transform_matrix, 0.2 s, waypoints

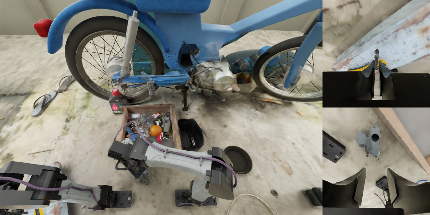R 107 52 153, 26 12 -96, 72 -69 10, 46. L -45 529 134, -3 6 -100, 99 -15 -3, 7. Camera -91 -12 820, 64 -4 -76, -2 -100 3
right matrix: 0.645 0.720 0.256 0.107 0.717 -0.686 0.125 0.052 0.265 0.103 -0.959 0.153; gripper: 0.046
left matrix: 0.147 0.989 -0.026 -0.045 0.988 -0.145 0.056 0.529 0.051 -0.034 -0.998 0.134; gripper: 0.007

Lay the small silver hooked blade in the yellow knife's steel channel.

right matrix: 0.646 0.720 0.254 0.107 0.716 -0.687 0.124 0.052 0.264 0.102 -0.959 0.153
left matrix: 0.388 0.921 0.019 -0.051 0.918 -0.389 0.082 0.507 0.083 -0.014 -0.996 0.159; gripper: 0.000
